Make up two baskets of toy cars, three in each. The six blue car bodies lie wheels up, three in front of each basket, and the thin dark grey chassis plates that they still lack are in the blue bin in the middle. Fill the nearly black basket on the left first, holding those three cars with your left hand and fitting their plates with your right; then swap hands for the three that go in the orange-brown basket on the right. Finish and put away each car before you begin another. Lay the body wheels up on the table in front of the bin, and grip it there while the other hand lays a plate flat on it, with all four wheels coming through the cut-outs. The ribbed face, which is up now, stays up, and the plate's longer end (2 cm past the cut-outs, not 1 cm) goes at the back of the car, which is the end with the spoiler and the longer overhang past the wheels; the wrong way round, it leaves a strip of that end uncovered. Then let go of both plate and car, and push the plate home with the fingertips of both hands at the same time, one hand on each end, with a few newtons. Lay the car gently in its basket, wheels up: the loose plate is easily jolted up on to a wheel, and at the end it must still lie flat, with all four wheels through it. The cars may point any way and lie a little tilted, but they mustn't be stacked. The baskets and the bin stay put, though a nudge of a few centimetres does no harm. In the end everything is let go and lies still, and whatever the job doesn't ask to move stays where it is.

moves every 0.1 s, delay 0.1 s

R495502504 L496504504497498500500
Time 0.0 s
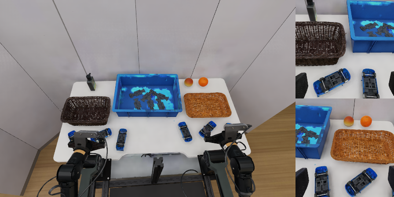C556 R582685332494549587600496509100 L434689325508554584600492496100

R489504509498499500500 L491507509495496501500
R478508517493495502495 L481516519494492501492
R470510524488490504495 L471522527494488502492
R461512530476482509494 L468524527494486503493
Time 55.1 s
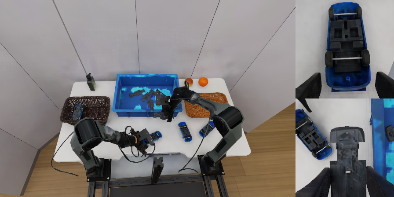C556 R522717362468595493499507600044 L496745333545586525549500413064

R489520472504474504490 L501496502501499498490
R487523475504474504490 L500497502500499498483
R485527476504475503490 L500498502500499499487
R481528479503479503490 L499500501501499497493
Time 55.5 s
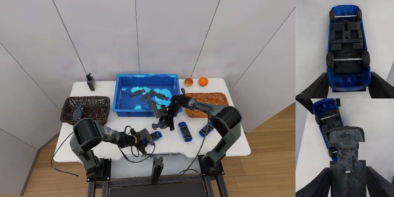C556 R520726351469594483469506595044 L496744334545585525549499413048

R479527482503483503490 L499501500502500496493
R479521487503490503490 L499504500505500491493
R479516491503494502490 L499507500507499488490
R483509495503498502490 L499509500507499486490
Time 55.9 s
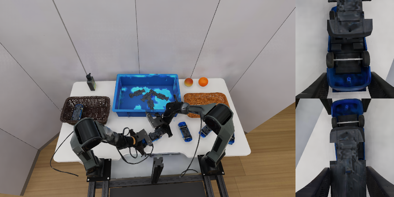C556 R515735344471593478452506587044 L495745333551582528549499413048

R487505498503499502490 L499509501507499487490
R491500502503500502490 L499507500505500490490
R494499502502500502490 L498506499504500493490
R495498503 L498505499502500497490
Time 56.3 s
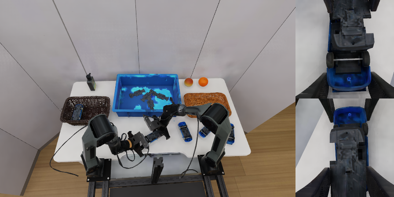C556 R513738342471593478450505587044 L495747334561571535550499413048

R495497503 L499504499
R496497504503501502490 L499504500
R496497504503501502490 L499503499
R496497503 L499503499
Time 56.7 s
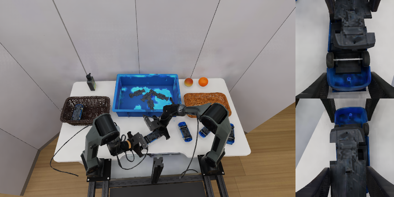C556 R512738342471593478450505586044 L495747334563569536550499414048

R497497501 L499503499
R499497501 L500503499
R500498501 L499503499
L499503499
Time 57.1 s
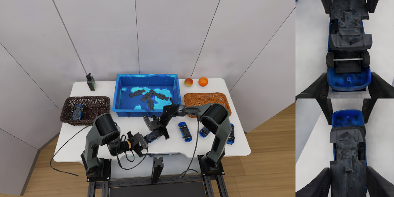C556 R512737342470593480450503587044 L495747334563569536550499414048

L498503499
L499502499
L499502499
L499502499
L498502499
L498502499
L499502499
L499502499
L499502499
L499502499
L499502500
L499502500
hold
R495500497
R490500495500499500490
R485501493
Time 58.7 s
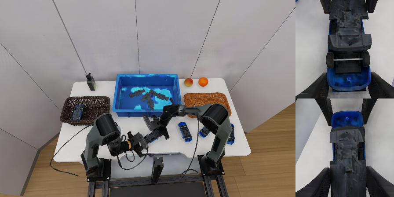C556 R511737342470593480450503586044 L495747334563569536550500413048

R482503493499499499490
R484504495
R488504497
R493506499
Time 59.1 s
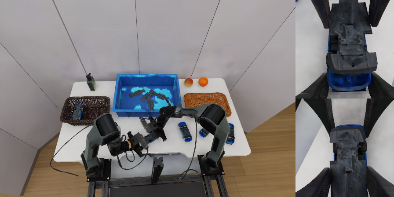C556 R507738339470593479449503586044 L495747334563568536550500413048

R495508501
R496510502
R496511501
R497510500
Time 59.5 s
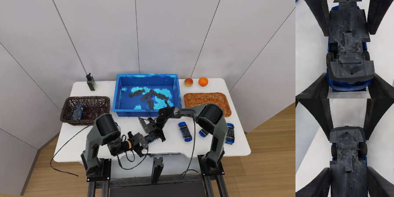C556 R506740339471593479449503586044 L495747334563568536550500413048

R498509500
R499507499
R499506498
R500505498
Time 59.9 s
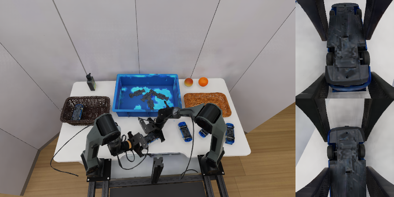C556 R505741340470593480449503586044 L495747334563568536550500413048

R500505498
R500504498
R500504498
R500503498
R500502498
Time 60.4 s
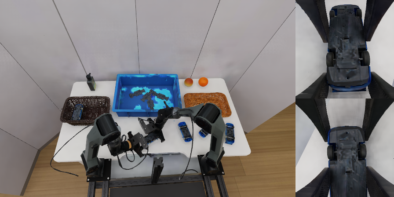C556 R505742340471593479449503586044 L495747334563568536550500413048

hold
hold
hold
R500499500500499500514
R500499500500499500509
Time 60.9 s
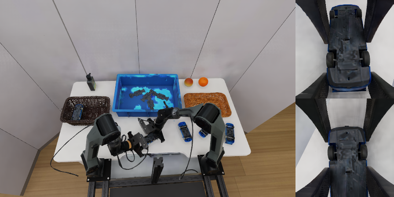C556 R505742339471593479449503586046 L495747334563568536550500413047

R500495500500500500512 L500499500
R500492500500500500506
R500491501500500500506 L500498499500500500516
R500490501 L500498500500500500516
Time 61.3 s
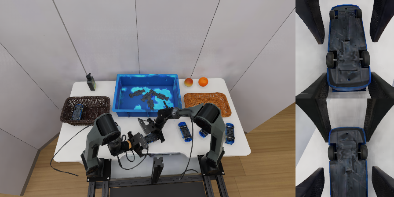C556 R505742339471593479449503586060 L495747334563569536550500413050

R505489505 L501481501500500499512
R511488508 L505462503502500496500
R522490515 L510456505502500495500
R532493520501500501500 L512460506502500495500
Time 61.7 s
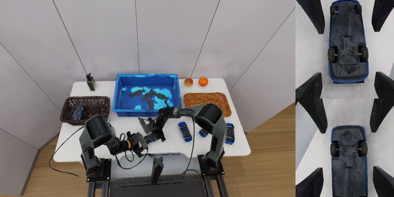C556 R507740340471593479449503586062 L493744333559573534550500413064

R531497516 L519470510503500495500
R524497510 L523478512503500494500
R514497505 L521483511503501494500
R507496501 L519484510504501494500
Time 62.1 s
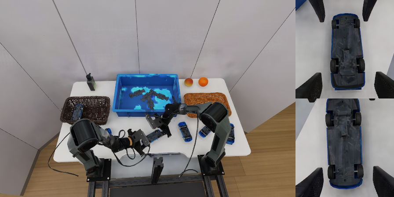C556 R515739346470593480449502586062 L496739334559574533550499414064

R504497499 L514487507503500494500
R503497498 L511488506503500494500
R503497499 L510488505503500495500
R503496499 L510488505503500495500
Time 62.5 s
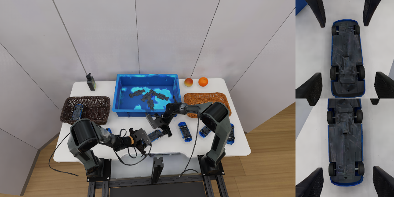C556 R516739346470593480448502586062 L497738335559573533550499413064

R502497499 L510488505503501494500
R501498499 L510487506503500494500
R501500500 L509488505503500494500
L507490504503500496500
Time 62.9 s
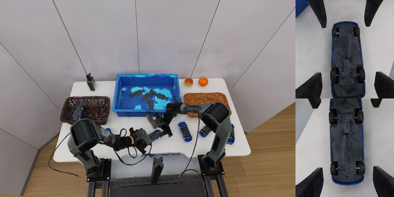C556 R516738346470593479448502585062 L498738336560573534550499413064

L505493502502500497500
L503495501
L501497501
hold
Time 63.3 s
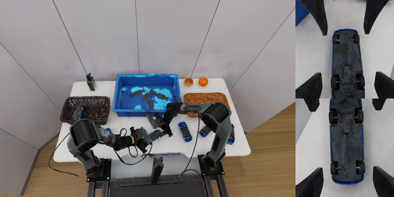C556 R516738346470593479448502586062 L499736336562570535550499413064

hold
hold
hold
R501501500500500500462 L499502499500500500460
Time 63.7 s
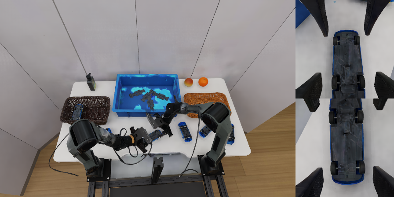C556 R516738346470593479448502586062 L499736337562570536550499414064

R501501500500500500461 L499503499500501500460
R502503501500500500461 L496507497500501500460
R503504502501500500480 L493512496499501501477
R502507502501500500493 L491519494499501502491
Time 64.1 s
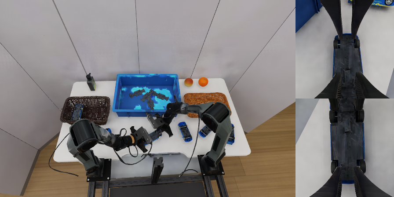C556 R517739346470593479448503586011 L500735337564568537550499414012

R500509501 L490522494
R499510502 L492521495
R498510502 L494519495
R498508502 L495515496
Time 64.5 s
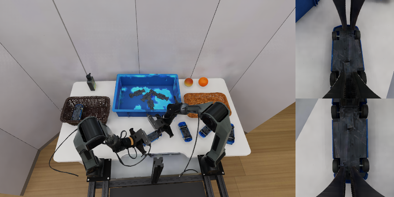C556 R518741346471593479447503585006 L499740336564568536550499414006

R498506502 L494513497
R498504502 L494510497
R498503502 L494509497499500503500
R498503502 L494508496499500503500
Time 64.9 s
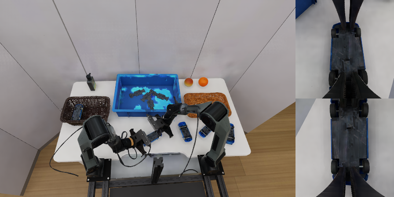C556 R517742346471593479447502585006 L499741336564568536550499413006

R498503502 L494508497498500503500
R499502501 L494508496498500503500
L494508496498500503500
L494507496
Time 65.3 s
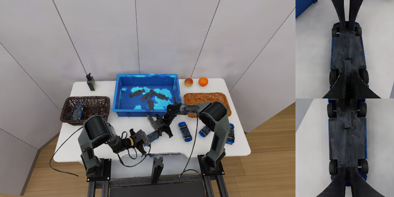C556 R517742346470593480448502586006 L498742336564568537550499414006

L496505497
L497504498
L497504498
L497504498
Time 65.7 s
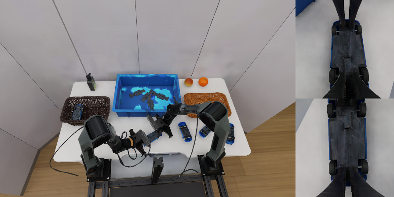C556 R517742346470593480448502586006 L498742336563568536550499414006

L497503498
L498503499
L498503499
L498502499
L498502499
L499502499
L499502499
L499502499
hold
hold
R500501500
hold
L499502499
L499501500
L500501500
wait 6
R500499500 L499499500
R500498500 L500497500
R500495500 L501494501
R500493501 L501491501
R500488501 L502483502
R500482501 L505476503
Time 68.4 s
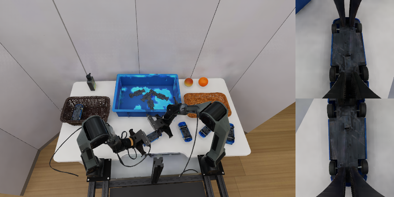C556 R517742346470593480448502586006 L497742335561571535551499414006

R501470506 L511473506499500502515
R500459513501503501500 L518470510497500505515
R503442530501507502509 L522473512494500512524
R507431543501511502509 L521478512491500518518
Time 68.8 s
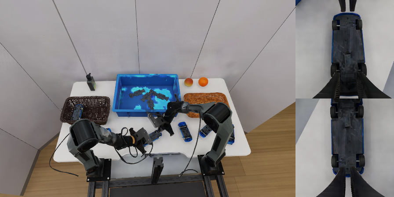C556 R518735348471593479449503586008 L497739335552580530551499414024

R512433557501516501512 L520482511489500522525
R516440565501520501508 L520484509486500525518
R518461573500526501513 L518488508486499523521
R518480578499530500510 L516489508488499521514
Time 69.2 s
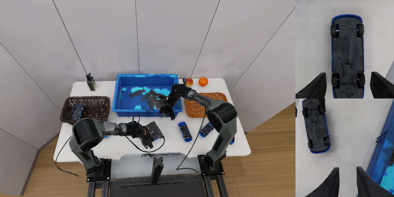C556 R521717368466593486465501594024 L502737338526596514551499414057

R518502580499534500517 L513489507493500514511
R517514579499536501513 L512489507496500508505
R515523577501536501517 L511490507
R513527577502537502511 L511490507502500497500
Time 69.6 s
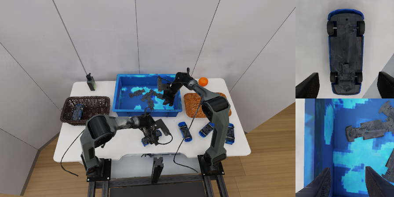C556 R526720393464593496501505600046 L503737338505600502552499415071

R511524567503532502511 L512490507503500495500
R510520557503527502507 L512490508503500494500
R507510542504518501505 L513490508504500494500
R504502531504512501500 L510491507503501495500
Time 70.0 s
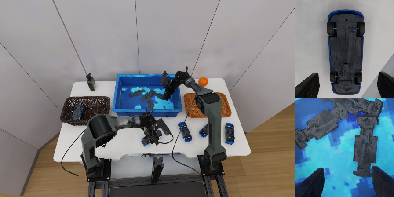C556 R530733413465593507535506594060 L504736338504600501552499415071

R502494520504507501500 L508493506503500496500
R499489513504504501500 L506494504502500496500
R499487510504503501500 L504496503501500497500
R499486509504502501500 L502497502
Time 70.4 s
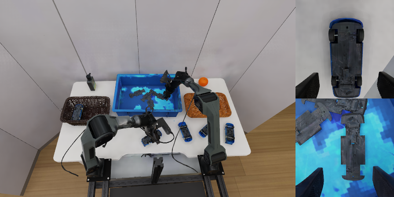C556 R530736417466594510541505591061 L506735339507600503552499415071

R499486509504502501500
R499487508504502501500
R499488507503501501500
R499490505
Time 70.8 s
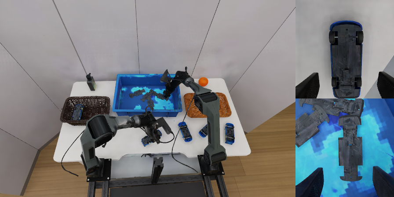C556 R530735418466593512542504591061 L506734340508600504552499414071

R499492503
R500496500
hold
hold
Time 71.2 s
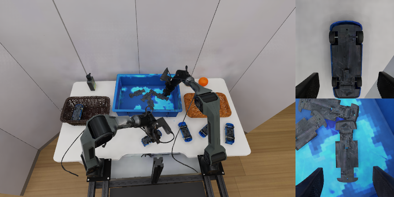C556 R530733420465593514542502591061 L506734340508600504551499414071

hold
hold
hold
hold
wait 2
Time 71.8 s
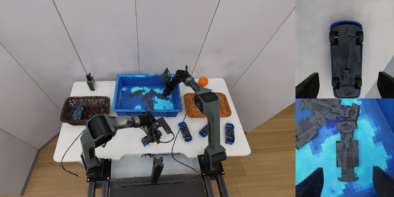C556 R530733419465593514542503591061 L506734340508600504552499414071

L500503500502500497500
L499506500503500493500
L499517501505500489500
L501528502505500487500
L503531503504500491500
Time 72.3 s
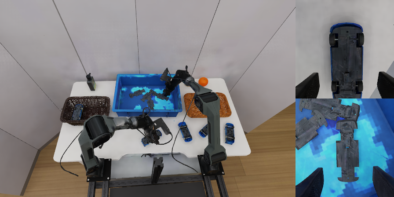C556 R530733419465593514542503591061 L506737340516598508552498414071

L506529504502500495500
L503524502
L500520500
L497514498499500502482
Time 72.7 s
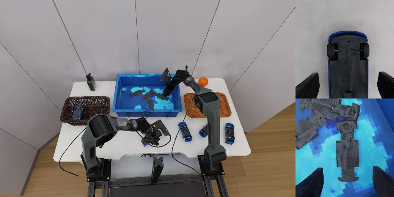C556 R530733419465593514542503591061 L508744342524597511552497414071

L496511498499500502482
L496509498499500502491
L496508498
L496508497
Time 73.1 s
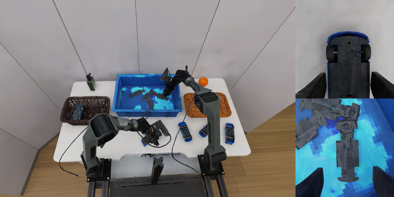C556 R530733419465593514542503591061 L509745342523597511551497414054

L496508498
L496506498500500501487
L497504498500500501487
L499502499500500500492
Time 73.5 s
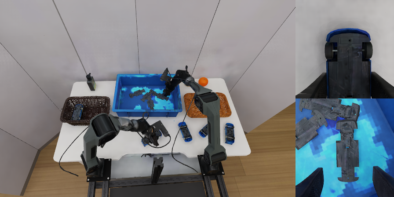C556 R530733419465593514542503591061 L508746341523597511552497414049

L498502499500500501492
L497502499500500501492
L498502498
L498502499
L497502499
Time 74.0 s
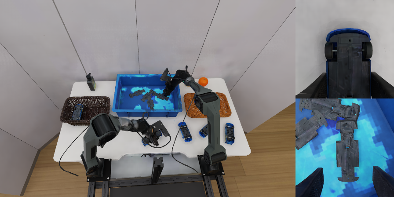C556 R530733419465593514542503591061 L508746342523597511552497415049

L497502499
L498502499
L498502499
L497502499
L498502499
L496494499
L494486500
L480470504499495501490
L470453510500490500490
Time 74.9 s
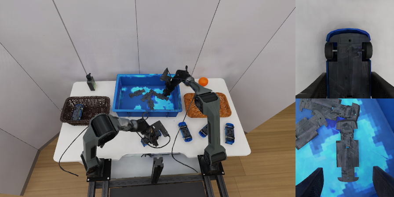C556 R530733419465593514542503591061 L506745341522597510552497415049

L457444518502484498490
L448443522503481498490
L440448525502479498490
L437451527502478499490
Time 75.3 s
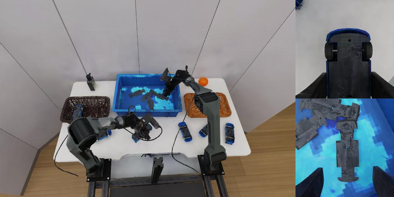C556 R530733419465593514542503591061 L490730345519597514567498426049

L435456529502478499490
L434459531502478499490
L433464533503478499490
L434466535503479499490
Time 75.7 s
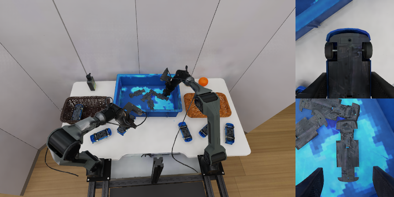C556 R530733419465593513542503591061 L467718354514597519585498447049

L436467540504479499490
L436469543504480499490
L437473545504480499490
L436478546503480499490
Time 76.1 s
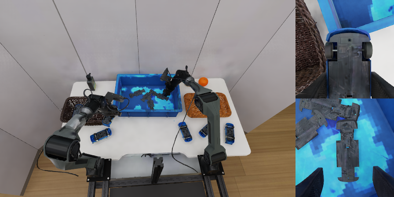C556 R530733419465593513542503591061 L443711365507597523596500471049

L436484545503482499490
L435487543503483499490
L439490536503487499490
L442492530503490499490
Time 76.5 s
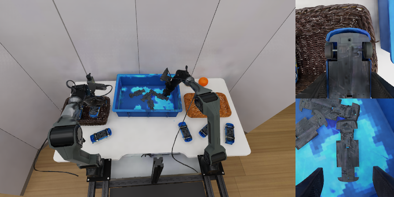C556 R530733419465593513542503591061 L420708378501597525600501494049

L450499521503495499490
L456505515503497499490
L471517510
L482525510504500500490
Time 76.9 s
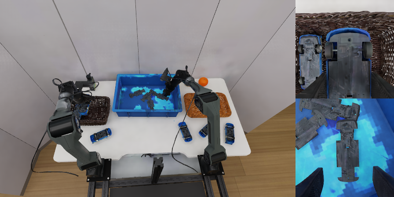C556 R530733419465593513542503591061 L403712382500597523600499502049

L492531509504501500490
L497535507504501500490
L499534507505501500490
L499532507505500501490
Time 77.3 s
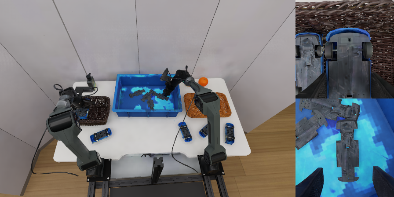C556 R530733419465593513542503591061 L401725382501597523600499502049

L498526508505500501490
L497522508505500501490
L498517507504500501490
L498514506503500500490
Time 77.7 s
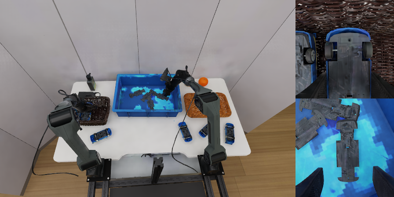C556 R530733419465593513542503591061 L401737382500597525600500501049

L498508505
L499504505
L499499505
L498497505
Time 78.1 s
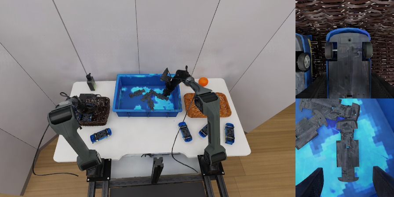C556 R530733419465593513542503591061 L401741382500597525600500501049

L498496505
L498496505
L498496505
L498496505
L499496505
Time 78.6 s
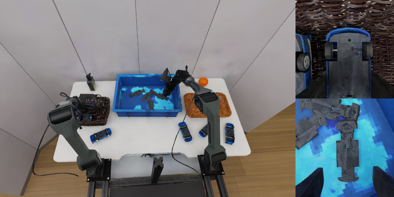C556 R530733419465593513542503591061 L400741382500597525600499501049

L499496504
L499496504
L499496504
L499497504
L499497503
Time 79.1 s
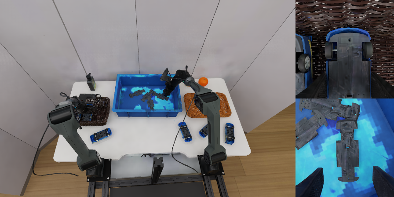C556 R530733419465593513542503591061 L400741382501597526600499501049

L499498502
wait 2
L500500501
L500502501
L500502500500500500514
hold
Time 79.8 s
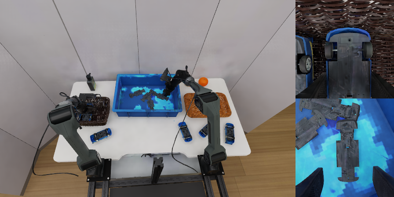C556 R530733419465593513542503591061 L400741383500596526600499501051

L500502500500500500496
L500502499500500500491
L501503498
L501503498
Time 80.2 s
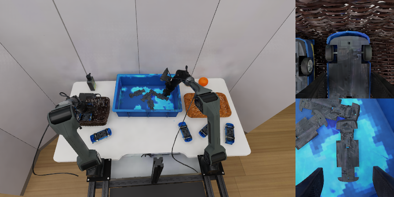C556 R530733419465593513542503591061 L400740383500596528600500501051

L501503497
L501503497
L501503497499500500508
L501502498499500500508
L501501499
